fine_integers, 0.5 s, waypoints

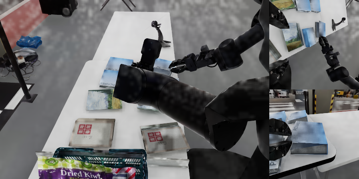R 256 -447 72, 72 -41 -56, -54 19 -82, 13. L 377 -11 280, -33 -73 -60, -91 41 1, 81. Camera 443 616 764, 2 -78 -63, -100 -3 0
25584,-44681,7154,-13390,20557,-11531,1330,37725,-1148,28001,12439,-19204,6140,8071

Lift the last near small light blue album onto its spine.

26650,-46849,5754,-10005,20666,-12096,2786,37813,-1134,27981,12437,-19099,6167,8062
